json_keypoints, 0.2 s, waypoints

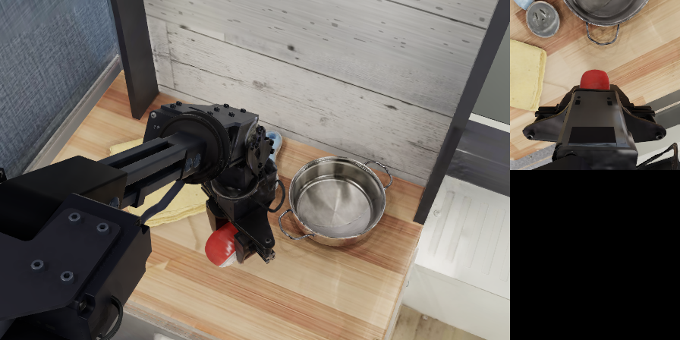R 275 -1 60, -2 0 -100, -49 -87 1, 29. Camera 5 -133 617, 52 22 -83, 39 -92 0
{"arm": {"points": [278.2, -0.4, 180.3, 287.4, 20.7, 60.0, 263.3, -21.7, 60.6]}}

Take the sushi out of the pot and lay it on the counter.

{"arm": {"points": [253.6, 22.0, 135.4, 262.4, 38.2, 15.3, 244.4, 4.8, 15.4]}}
